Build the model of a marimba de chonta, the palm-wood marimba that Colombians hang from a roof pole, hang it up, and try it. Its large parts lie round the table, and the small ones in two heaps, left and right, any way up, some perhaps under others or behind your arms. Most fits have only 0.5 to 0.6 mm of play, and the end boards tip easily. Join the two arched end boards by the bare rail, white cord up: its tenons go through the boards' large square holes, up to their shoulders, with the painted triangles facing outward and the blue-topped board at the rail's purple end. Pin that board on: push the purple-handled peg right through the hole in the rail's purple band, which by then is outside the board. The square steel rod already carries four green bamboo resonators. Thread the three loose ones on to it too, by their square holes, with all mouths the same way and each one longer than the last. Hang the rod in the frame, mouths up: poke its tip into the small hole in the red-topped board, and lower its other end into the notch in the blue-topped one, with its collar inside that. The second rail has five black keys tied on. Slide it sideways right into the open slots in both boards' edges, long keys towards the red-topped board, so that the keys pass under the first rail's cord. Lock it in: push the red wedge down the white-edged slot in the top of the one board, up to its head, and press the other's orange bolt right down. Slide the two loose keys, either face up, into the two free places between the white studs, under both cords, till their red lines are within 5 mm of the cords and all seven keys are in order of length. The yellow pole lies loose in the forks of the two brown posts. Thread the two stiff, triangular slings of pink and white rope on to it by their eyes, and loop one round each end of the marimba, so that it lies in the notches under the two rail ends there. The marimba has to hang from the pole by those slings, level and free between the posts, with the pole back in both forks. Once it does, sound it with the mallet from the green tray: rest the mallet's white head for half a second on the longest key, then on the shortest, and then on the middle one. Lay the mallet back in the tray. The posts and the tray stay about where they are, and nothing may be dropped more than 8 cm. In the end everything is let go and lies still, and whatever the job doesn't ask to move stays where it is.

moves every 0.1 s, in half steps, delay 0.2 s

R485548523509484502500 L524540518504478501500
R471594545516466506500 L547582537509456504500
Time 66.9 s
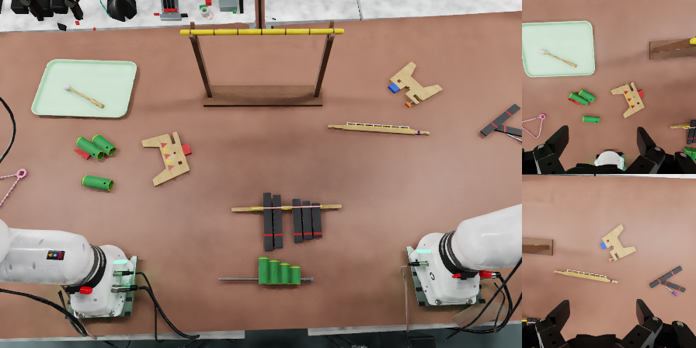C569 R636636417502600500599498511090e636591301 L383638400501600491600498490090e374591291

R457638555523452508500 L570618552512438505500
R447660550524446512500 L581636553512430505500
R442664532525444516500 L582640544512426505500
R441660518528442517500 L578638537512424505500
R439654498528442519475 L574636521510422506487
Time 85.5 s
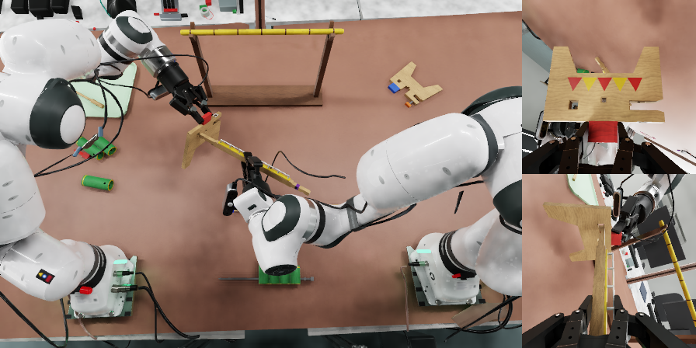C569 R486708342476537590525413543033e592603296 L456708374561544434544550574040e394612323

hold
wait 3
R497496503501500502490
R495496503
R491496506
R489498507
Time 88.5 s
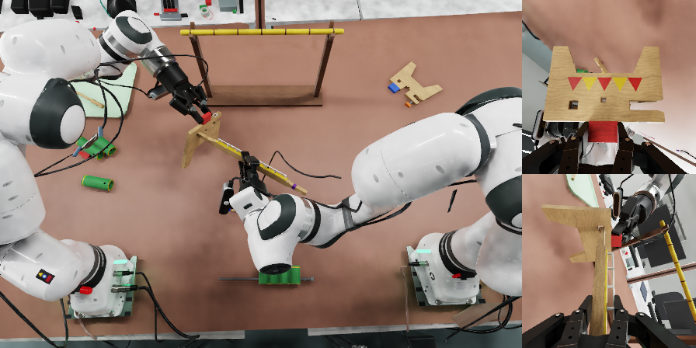C569 R485708343476537590525413543033e591604297 L456708374561545434544550575040e395612323

R512498497 L493498504
R510498499 L489498507
R506498500 L490498509
R504498501 L489500507
R501498502 L491500506
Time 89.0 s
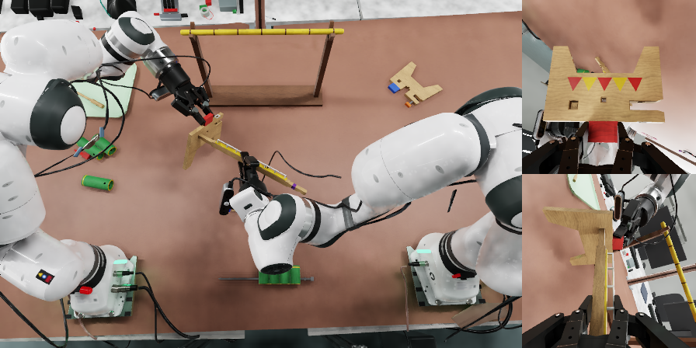C569 R484708343475537589525413543033e591604297 L457708374560545434545550574040e395612323

R499498502 L495500503
R497498503
hold
hold
R504498499
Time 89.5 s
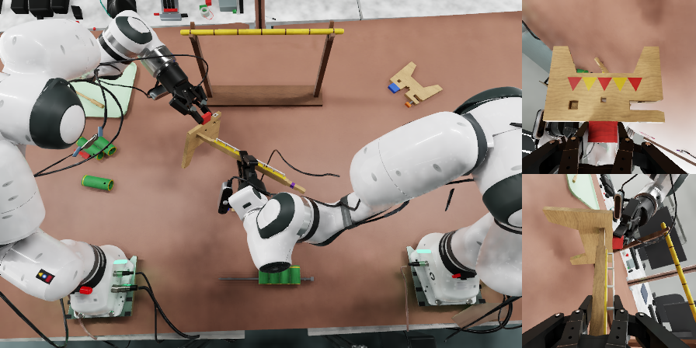C569 R483708343475537589525413543033e590604297 L456708375561545434544550575040e394612323

R506498498
R508498498
R508498498
R508498498
R508498498
R508498498
R510496497
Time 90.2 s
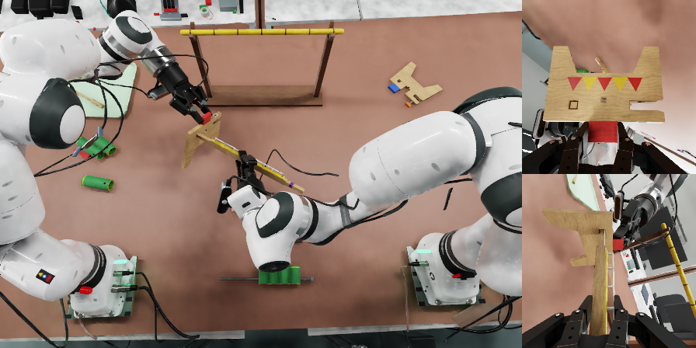C569 R482708344475537589526414544033e590605297 L456708374561544434544550574040e394612323

R510496497
R508496498
R506496498
R502496499
hold
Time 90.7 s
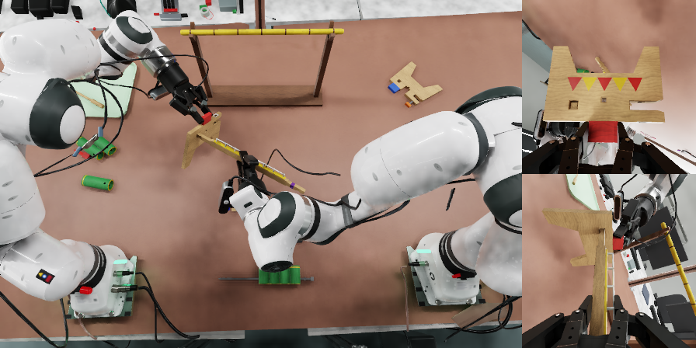C569 R483708343474537589526414544033e591604297 L456708374561544434544550574040e394612323

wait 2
R493498504
R486498508
R480498512
R475498515500502500490
R473498516
R468498519
R464500520
R462500521
R466502520
R470502519
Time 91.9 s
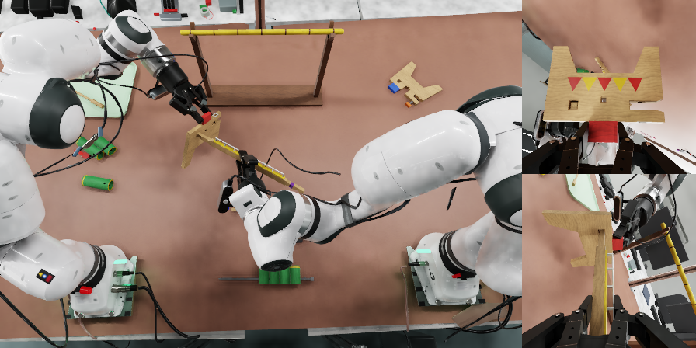C569 R482708344474538589527415544033e591604297 L456708374561544434544550575040e394612323

R474504517
R476502517
R478502516
R478502516
R481504513
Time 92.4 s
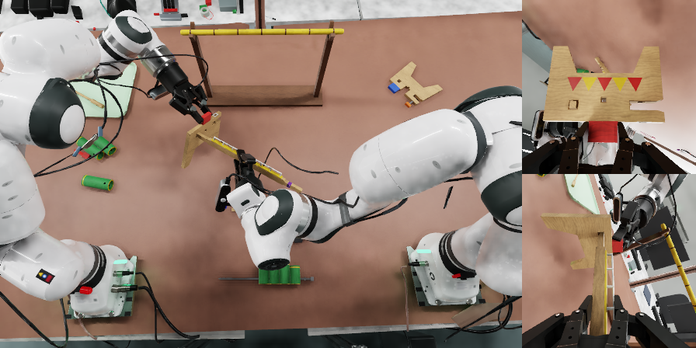C569 R481707344474538589527415545033e590605298 L456708374561544434544550575040e394612323

R488506509
R495506503
R502506499
R505504495
R507502494
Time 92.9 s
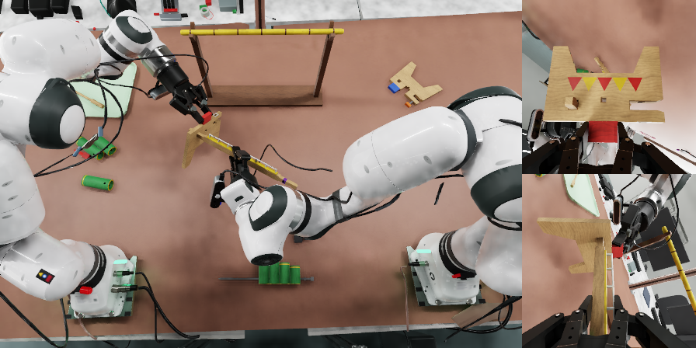C569 R478708347474538589527414544033e588607299 L456708375561545434544550575040e394612323

R507502494
R505502495
R505502495
R505502497
R505502497
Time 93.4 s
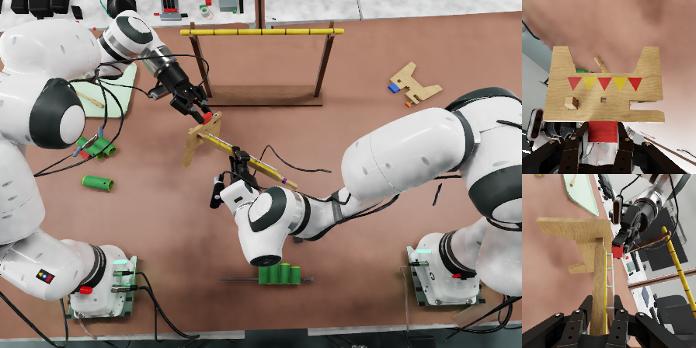C569 R478708346475537589526414543033e588607299 L456708374561545434544550575040e394612323

R505502497
R500502500
R493502504
R486502508
R478502512501502502490
R473502516
R469502517
R471502516
R471502516
R469500517501500504490
R471500516
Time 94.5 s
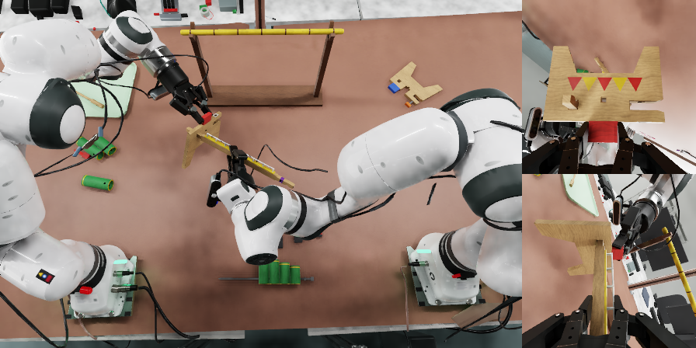C569 R475708348475537590527414543033e586609300 L456708374561545434544550575040e394612323

R475500515
R478500512
R482498509
R484498509
R486498508
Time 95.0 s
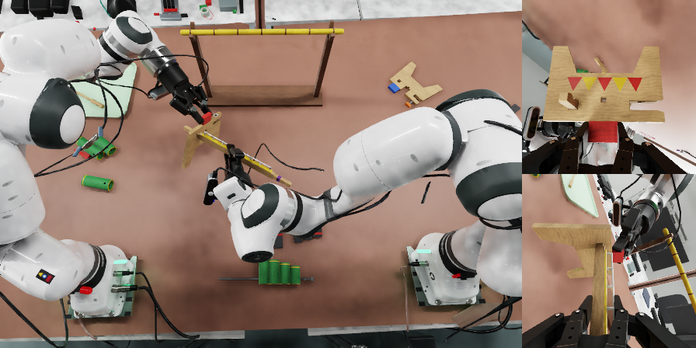C569 R474708349475537590528414543033e585610301 L456708374561545434544550575040e394612323

R486498508
R488498508
R489498507
R493498504
R497498503
R498498501 L504498499
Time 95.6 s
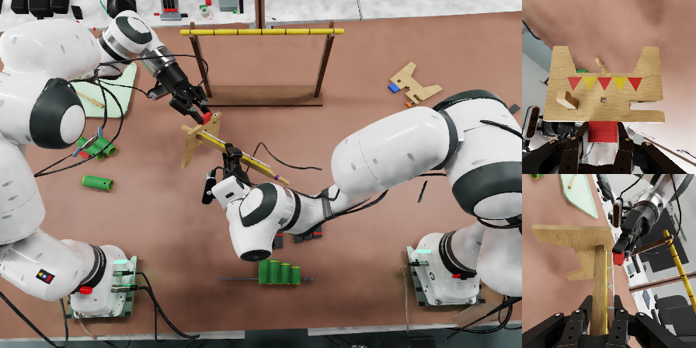C569 R472708350475537590528414543033e584611301 L455708375561545434544550575040e394612323

L504498499
L504498499
L504498499
L504498499
L504498499
L504500499
L504500499
L504500499
L504500499
R498498501
R500498500
R500498500500500500516
R500498500500500500516
R500498500500500500516
R502500499500500500513
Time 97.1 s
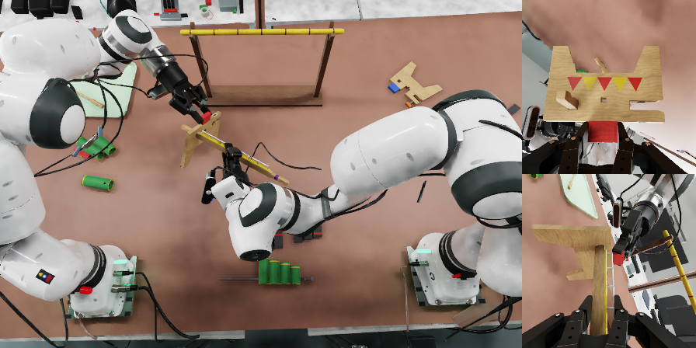C569 R472708350475536590528414543036e584611301 L456708374560545434544550574040e394612323

R508506498 L493502506
R509510495 L489502511
R509510495 L489502511
R509508495 L491502511
R509506495 L494502508
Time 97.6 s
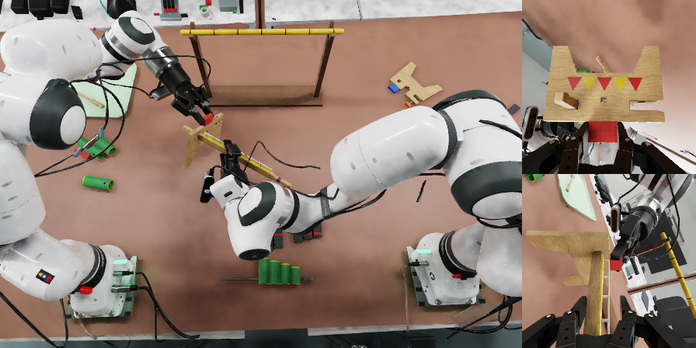C569 R471707350474535590529414542049e584611301 L457708373560544433545550574040e395612323

R509504495 L497502505
R507502496
R515490471
R522478444
R535444430498514509523
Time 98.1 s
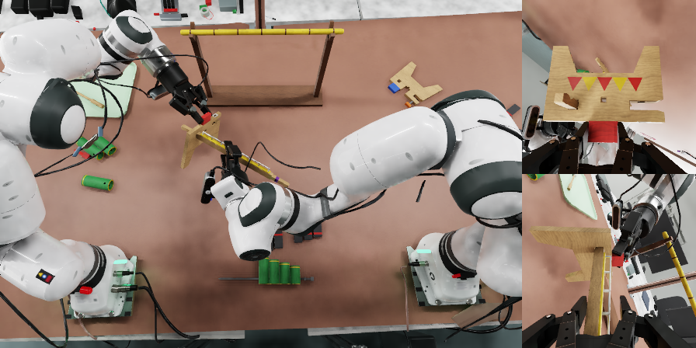C569 R471708350474536590528414542049e584610300 L456708374560545434544550574040e395612323

R549412429498526517523
R555372452498544532523
R560348477499558542511
R568350504497568549500
R570364520495572551500
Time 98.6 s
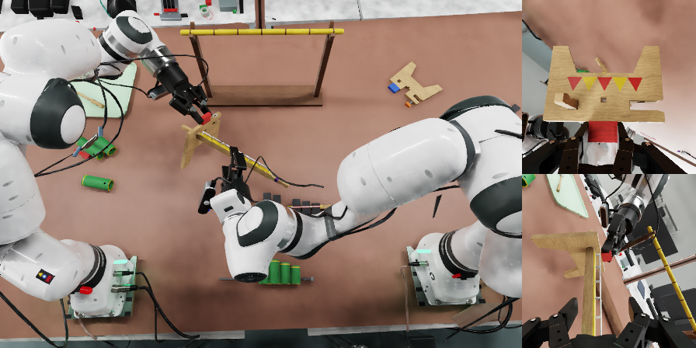C569 R478694339486533593544417536072e587606295 L456708374560545434544550574040e395612323

R593410543493572552500
R612448561493572552500
R629494577494564547500
R640524588495558543500
R647540593496552538500
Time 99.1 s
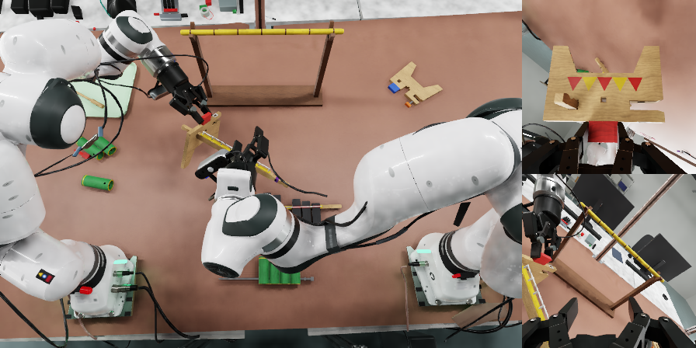C569 R497676349520535592579439506072e593601292 L456708374560545434544550574040e394612323

R655548591497548536500
R654550587497546536500
R653548583496544538500
R652548581496544538500 L501502496507494496490
R650546580498544538500 L504506493512486492490
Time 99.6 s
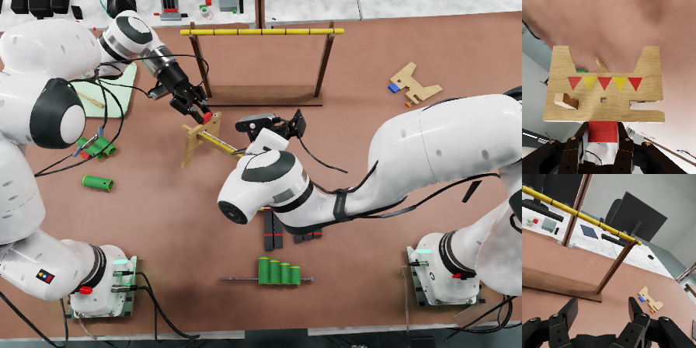C569 R522684367539540583587454481072e599598295 L456708374561545434544550574040e394612323

R649548578498544538500 L504508484518482491490
R645552575498544538500 L501504473518478489490
R640560574497540536500 L498496463520478488490
R638566573497538534500 L499494459520478488490
R633574570498534532500 L501494456522478488490
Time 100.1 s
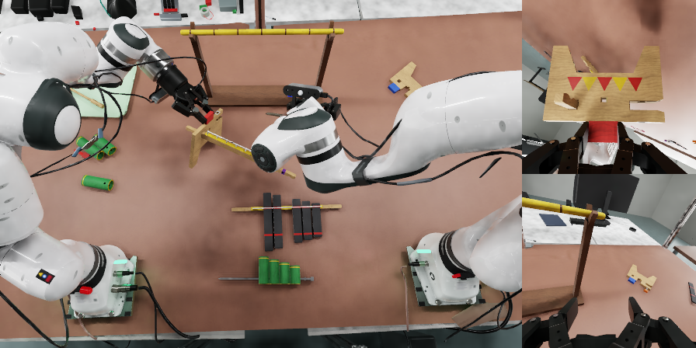C569 R550694386552549570586471457072e607595298 L457712377570546445538541583040e393609320

R630578568498532530500 L503494456522478488490
R624584568499530527500 L502496454522478490490
R619586571500526525500 L500496454522478490490
R614590577502524524500 L501496456522478490490
R609594582504522522500 L501496456522478490490
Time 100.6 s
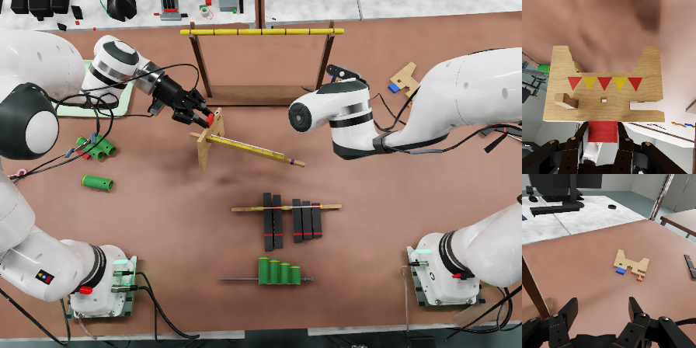C569 R579711402557559556577484439072e613596305 L458713375581546464527526593040e389602312

R608598587503522520500 L501496456522478490490
R609600589503522520500 L501496456522480490490
R603598590503522520500 L501498456522480490490
R596594594503522520500 L499498459522480490490
R585586591505520519500 L501506458524478489490
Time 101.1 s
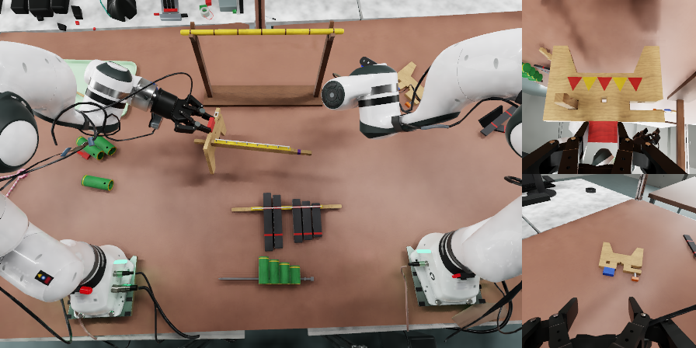C569 R601727414559565548569491428072e616600315 L459715373588544481515513598040e387598306

R576580589505518517500 L501512458526476489490
R565570580506516515500 L499522459519482493490
R555562574506514515500 L498530461512492497490
R545552567506510513500 L496516470506498500490
R537546560505508511500 L499506480
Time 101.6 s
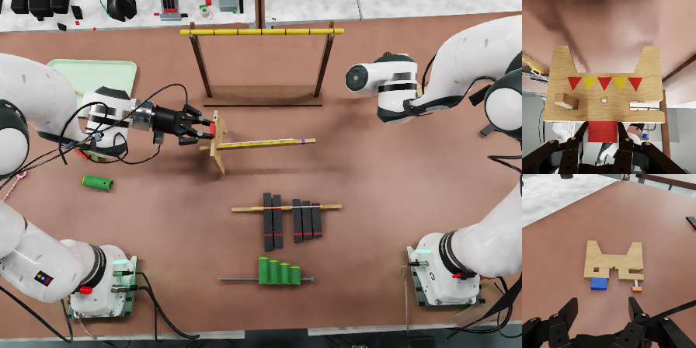C569 R620742427559571540559496420072e618607328 L460720369592538498501501600040e387596303

R521530546506506509500 L500502484
R506518536506502507500 L500502485
R495510526505500505500 L500502484
R491504521505500505500 L500502485
R493502519505500505500 L501498487
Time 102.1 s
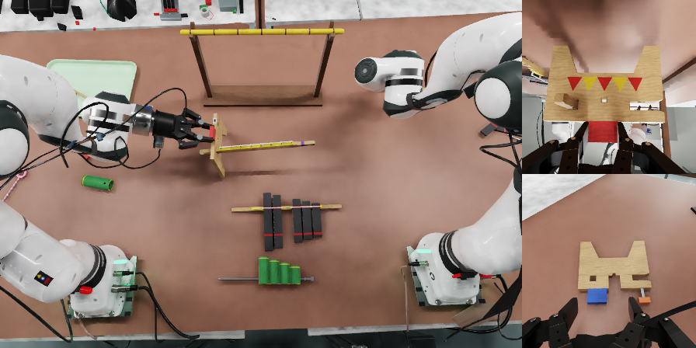C569 R624746431558572538557497418072e620611333 L460721368592539499501500600040e387596303

R493502519505500505500 L498496492
R494504516505500503500 L497492497
R497506511 L498490499
R500506506e510504508 L498490501
R499504502e512502505 L499492498
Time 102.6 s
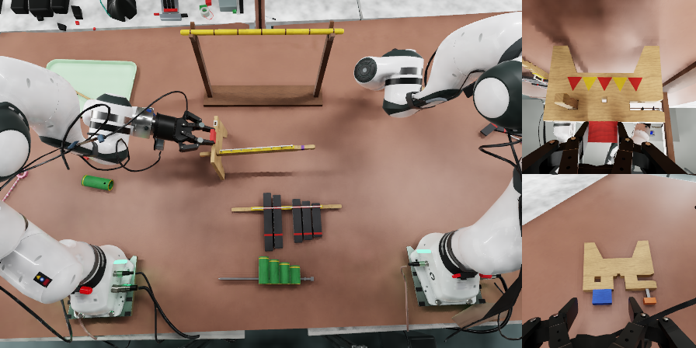C569 R623746433557572540557500418072e620612333 L460722367592539499502499600040e387596302

L499496498
R502496499
R501494498
R501494498
R501496496
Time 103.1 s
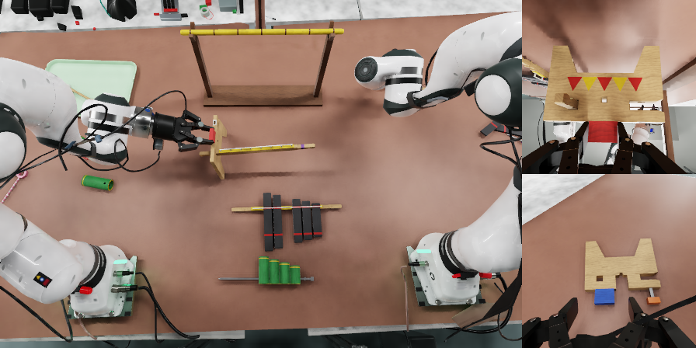C569 R623747434556573540557501418072e621613334 L460721367592539499502499600040e386596302

R503496497
R503496497
R503496497
R501496498
hold
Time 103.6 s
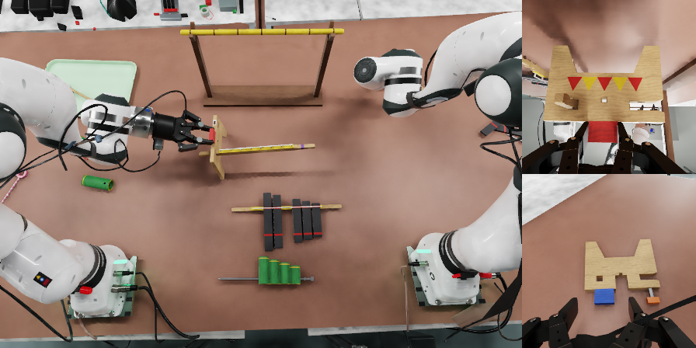C569 R623747434557572540557501418072e621613335 L460721367592539499502499600040e386596302

hold
R510514508501498502500 L502508501
R516528514 L502512501
R521538517502498501500 L505516503501500502490
R518548520 L505518503
R512550522 L505520503
R508546523 L505520503
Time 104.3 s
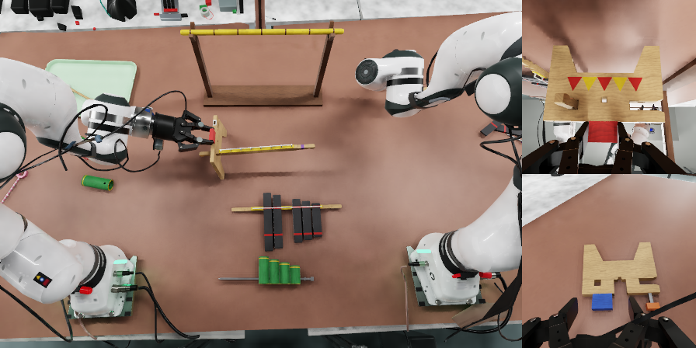C569 R627749435558571541557501418072e622614336 L460721367592540499501499600040e387596302

R506540521 L503520503
R503534520 L503524503
R503532518501496504500 L503526503
R503532518 L503524503
R504532515 L503522503
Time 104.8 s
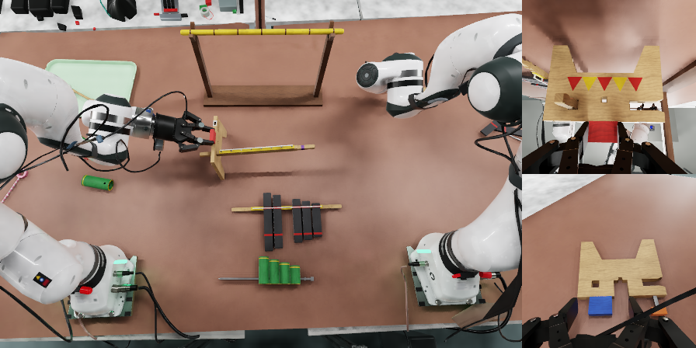C569 R629754437558570541557501418072e622617339 L460722367592540499501499600040e387596302

R501528512 L505518503
R499524511 L505516505
R496518509 L505514505
R496516509 L505508505
R496514509 L504504507
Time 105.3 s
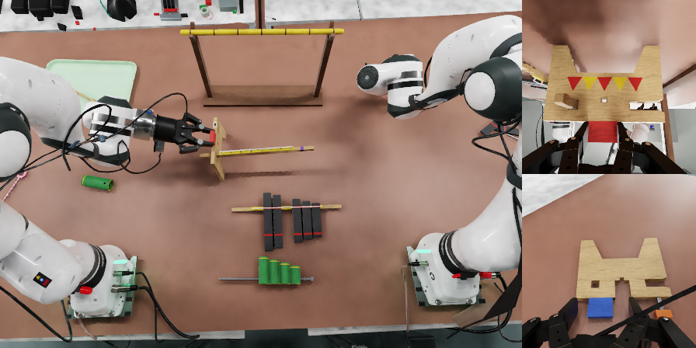C569 R629756438558570542558501418072e622619340 L460724366592540499501499600040e388596303

R496514509 L503504505
R498514507501500504460 L501504504
R499510504501500502460 L499504502
R499506502500500500460 L498504501
R498500501500500500460 L496504501
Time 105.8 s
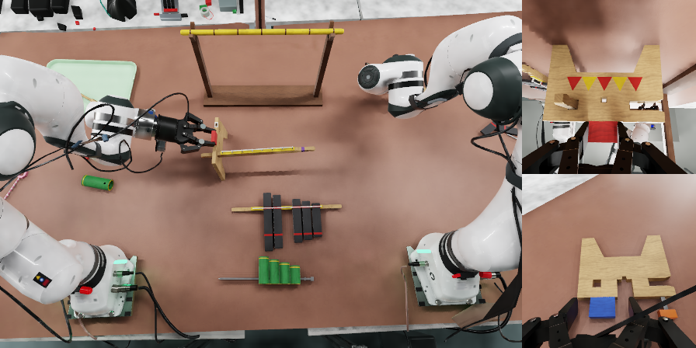C569 R629758439556571542558502419057e622620341 L461724367592540499502499600040e388597304

R498498501500500500460 L496504501
R498496499500500500463 L496504501
R498496499500500500464 L496504501
R498496499500500500463 L496504501
L496504501
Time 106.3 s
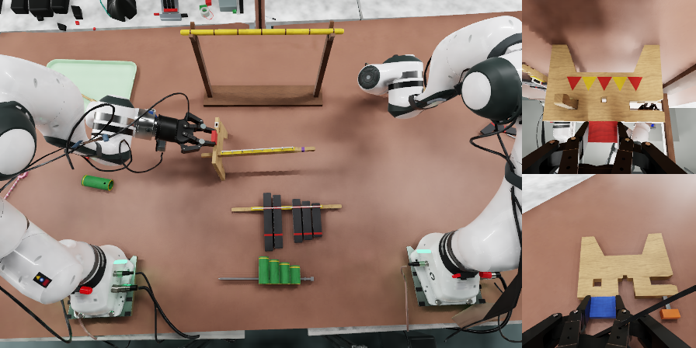C569 R629758439556571542558502419037e622621341 L461724367592539499502499600040e388597304

L496502501
L496502501
L498502499
L498502499
hold
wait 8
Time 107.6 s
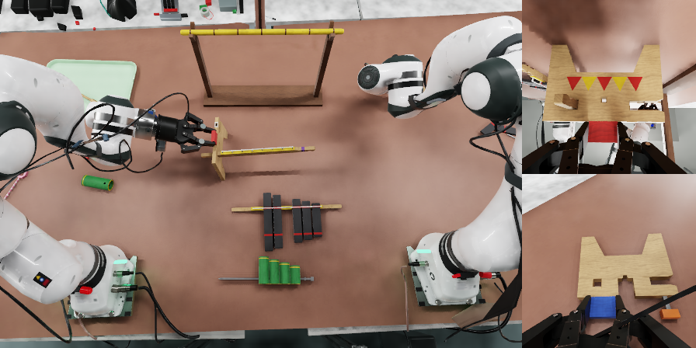C569 R629758439556571542558502419037e621620341 L461724367592539499502499600040e388597304

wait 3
R501466498
R501432498
R500398492498498501490
R502378483496494499490
R497358457490486501490
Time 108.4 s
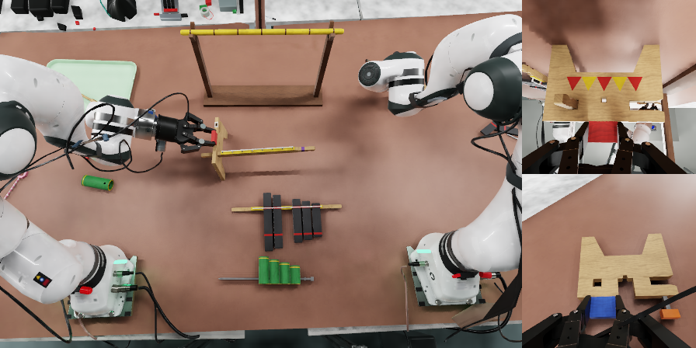C569 R628752441555571543557504418037e622616337 L460724367592539499502499600040e388597304

R491350436485478504490
R484344419479470508490
R482342410478466512490
R483342407478462512490
R483344407480462512490
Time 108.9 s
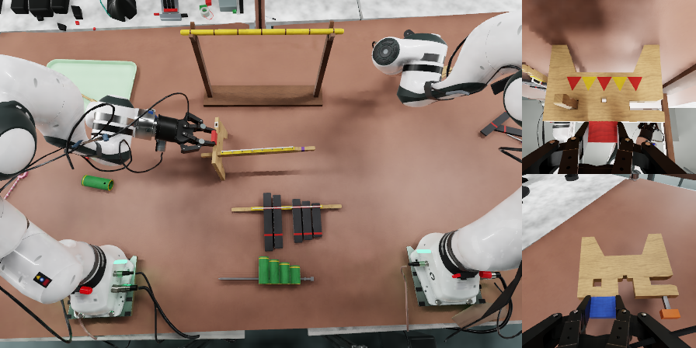C569 R625724435547576544566502425037e627601319 L460724367592539499502499600040e388597304

R481346408482462511490
R480348412482460509490
R479348415484460509490
R480346418484460509490
R479348416484460509490
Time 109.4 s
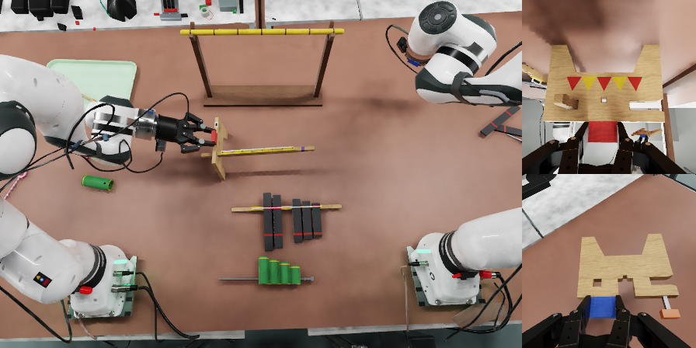C569 R620695420529586542581501442037e633589290 L460724367592539499502499600040e388597304

R475348416481460507490
R467358409475452509490
R462364405471444508490
R454386405464436506490
R450406408462430504490
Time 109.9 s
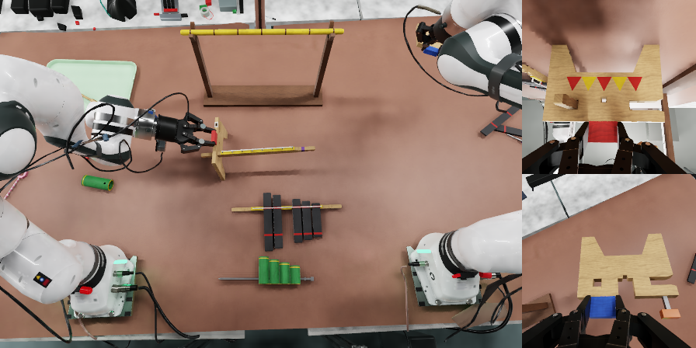C569 R615668403512593535594501465037e639588267 L460724367592539499502499600040e388597304

R445434413459428501490
R443454420456426499490
R441470429455426494490
R441476435456426491490
R438484448457426487490
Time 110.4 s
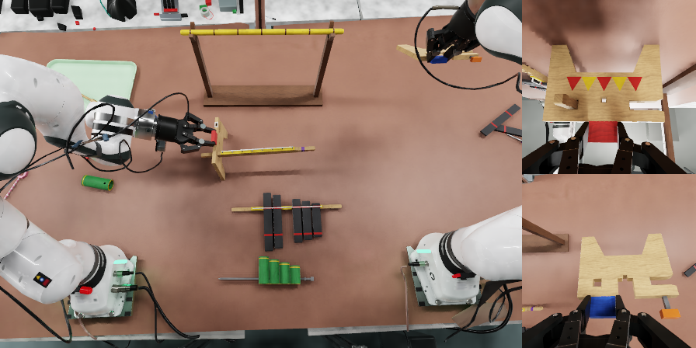C569 R606656382500599511600499509037e646589262 L460724367592539499502499600040e388597304

R435490458456426483490
R433498468457426479490
R431504475458426476490
R426518481461428471490
R425532485464428466490
